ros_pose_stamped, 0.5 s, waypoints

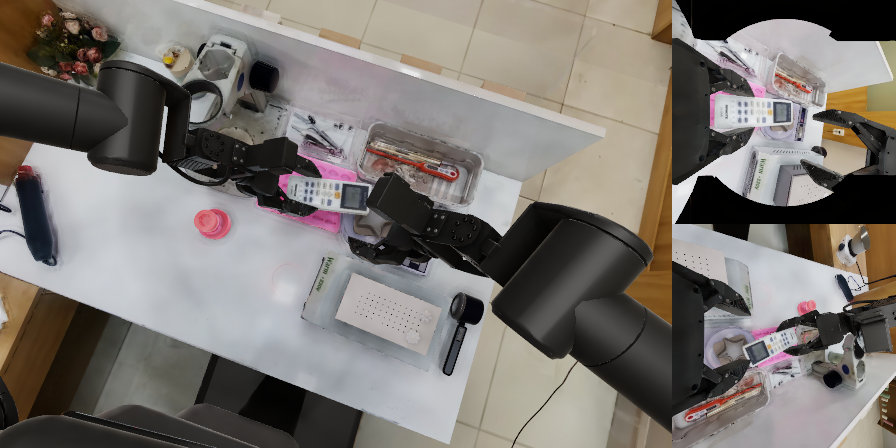R 366 -64 175, 10 57 -82, 98 -17 0, 84. L 388 45 116, 15 -63 -76, -98 -22 -2, 61. Camera 239 -54 780, 16 6 -99, 33 -94 0
right_pose: {position: {x: 0.3663, y: -0.0644, z: 0.1749}, orientation: {x: -0.730, y: -0.613, z: -0.233, w: 0.193}}
right_gripper: {position: 0.0838}
left_pose: {position: {x: 0.3885, y: 0.0454, z: 0.1156}, orientation: {x: 0.731, y: -0.589, z: 0.274, w: 0.210}}
left_gripper: {position: 0.0607}

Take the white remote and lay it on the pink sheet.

right_pose: {position: {x: 0.3663, y: -0.0644, z: 0.1748}, orientation: {x: -0.730, y: -0.613, z: -0.233, w: 0.193}}
right_gripper: {position: 0.0843}
left_pose: {position: {x: 0.3871, y: 0.0891, z: 0.0672}, orientation: {x: 0.839, y: -0.422, z: 0.306, w: 0.154}}
left_gripper: {position: 0.0478}
